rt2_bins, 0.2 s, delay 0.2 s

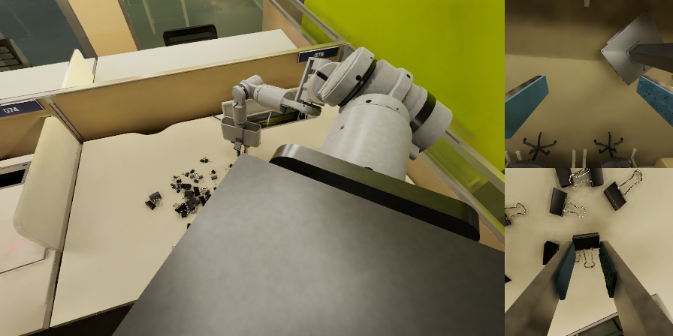R 399 -654 46, 1 0 -100, 99 12 1, 25. L 414 411 400, -4 -5 -100, -66 -74 6, 94. Base. Head -63 52. Camera 28 -58 862, 29 -53 -80, -89 -46 -2

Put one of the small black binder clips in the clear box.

0 123 128 136 128 129 128 214 128 128 128 128 128 128 0 128 128 128 128 128
